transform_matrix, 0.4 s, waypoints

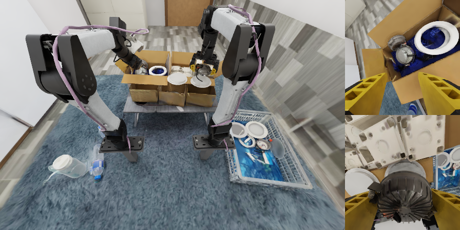R 323 -194 450, 6 -4 -100, -38 -93 1, 87. L 403 194 459, 68 -7 -73, -46 -81 -35, 60. Camera -248 -3 799, 61 -3 -79, -3 -100 2
right matrix: 0.924 -0.377 0.064 0.323 -0.376 -0.926 -0.039 -0.194 0.074 0.012 -0.997 0.450; gripper: 0.087
left matrix: 0.572 -0.463 0.678 0.403 -0.575 -0.815 -0.071 0.194 0.585 -0.349 -0.732 0.459; gripper: 0.060

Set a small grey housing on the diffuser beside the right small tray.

right matrix: 0.927 -0.371 0.049 0.320 -0.370 -0.929 -0.023 -0.192 0.054 0.003 -0.999 0.448; gripper: 0.080
left matrix: 0.759 -0.349 0.550 0.416 -0.353 -0.930 -0.103 0.196 0.547 -0.116 -0.829 0.461
